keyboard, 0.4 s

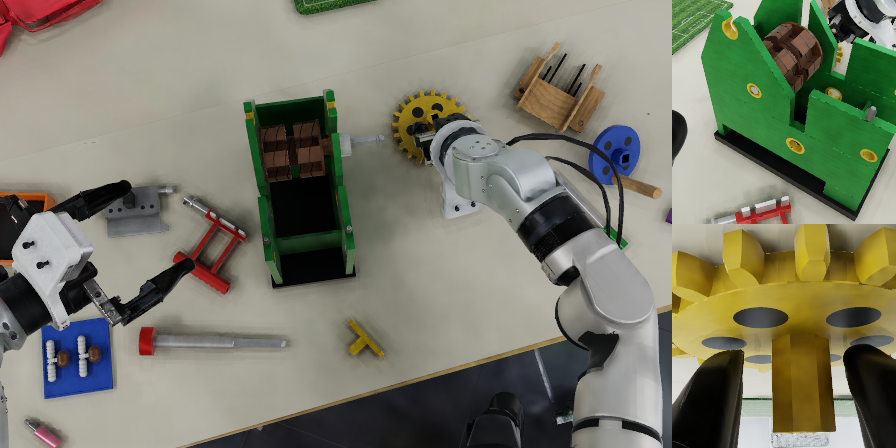R 123 813 340, -16 77 61, -97 -1 -24, 37. L -167 606 153, 72 32 61, 64 0 -76, 81. Camera 835, 0 97 25, 100 0 0

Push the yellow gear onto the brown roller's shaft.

-
